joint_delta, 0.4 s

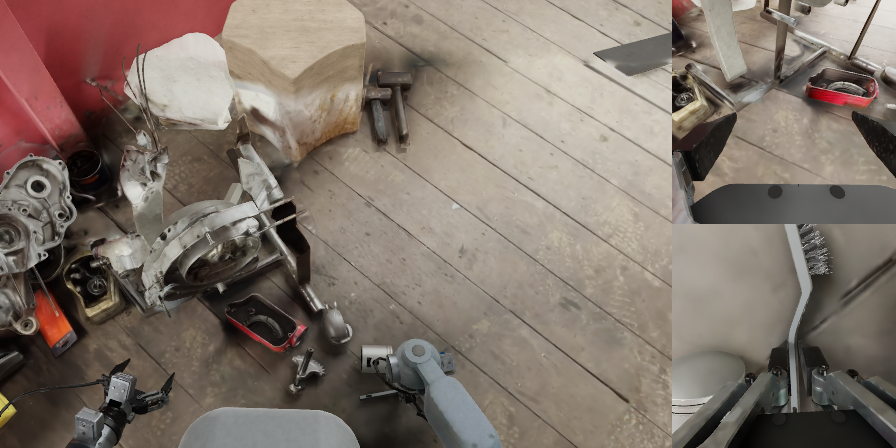R joints -60 58 -5 88 123 17 71, 304 -230 18, 0 0 -100, -98 -20 1, 10. L joints 119 -61 -48 -115 -26 7 16, 304 325 229, 80 -23 -56, -26 -96 1, 101. Camera 29 -44 1500, 44 -1 -90, 2 -100 2

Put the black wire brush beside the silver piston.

R504502496491500500493490
